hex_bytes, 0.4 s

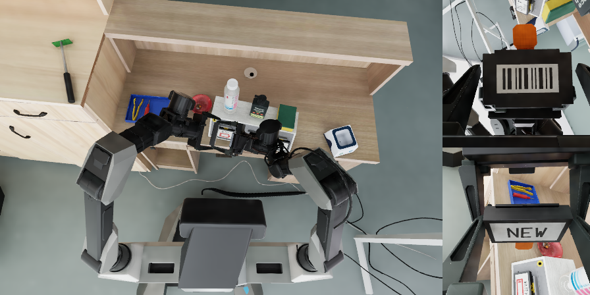R -2 751 306, -93 18 31, 22 -41 89, 76. L -13 766 318, 73 67 13, 23 -42 88, 91. Camera 1018, 1 94 33, 100 -1 0

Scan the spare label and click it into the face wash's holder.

7F97FA807801801800AB286B7FB80D7F96767EF207
